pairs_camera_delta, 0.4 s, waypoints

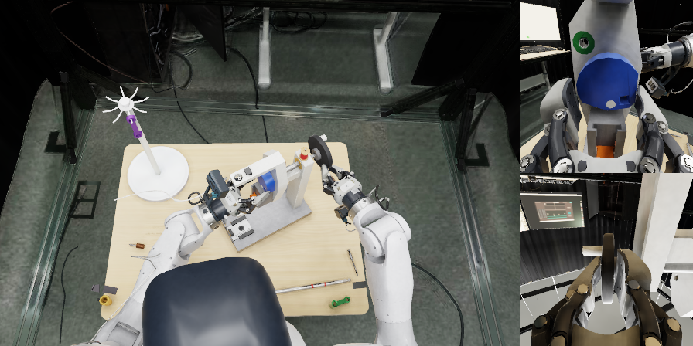R 182 -14 1101, -47 -66 59, -88 43 -22, 15. L 3 25 1055, 84 -54 -1, 48 76 -44, 66. Camera 1255, 2 -44 -90

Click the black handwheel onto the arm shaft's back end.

R: position x=-6 y=+4 z=+0 rotation rx=-0.1 ry=+0.0 rz=-0.1 grip=-15 | L: grip=-41
